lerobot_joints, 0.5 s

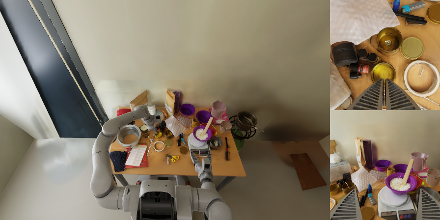R joints -143 4 9 -166 5 -25 7, 355 -263 237, 93 0 -37, 0 -100 0, 119. L joints -19 22 113 -63 -49 36 -49, 603 65 80, 4 -26 -97, -99 -17 0, 3. Camera -124 -30 1293, 63 2 -78, 2 -100 0
{"right_j1.pos": -143.2, "right_j2.pos": 4.3, "right_j3.pos": 8.9, "right_j4.pos": -166.3, "right_j5.pos": 4.7, "right_j6.pos": -25.2, "right_j7.pos": 6.5, "right_grip.pos": 99, "left_j1.pos": -19.2, "left_j2.pos": 22.1, "left_j3.pos": 113.2, "left_j4.pos": -63.5, "left_j5.pos": -49.0, "left_j6.pos": 36.0, "left_j7.pos": -48.8, "left_grip.pos": 3}

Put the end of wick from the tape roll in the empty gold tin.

{"right_j1.pos": -143.2, "right_j2.pos": 4.3, "right_j3.pos": 8.9, "right_j4.pos": -166.3, "right_j5.pos": 4.7, "right_j6.pos": -25.2, "right_j7.pos": 6.5, "right_grip.pos": 99, "left_j1.pos": -19.8, "left_j2.pos": 23.9, "left_j3.pos": 113.5, "left_j4.pos": -71.4, "left_j5.pos": -49.6, "left_j6.pos": 39.1, "left_j7.pos": -45.0, "left_grip.pos": 11}
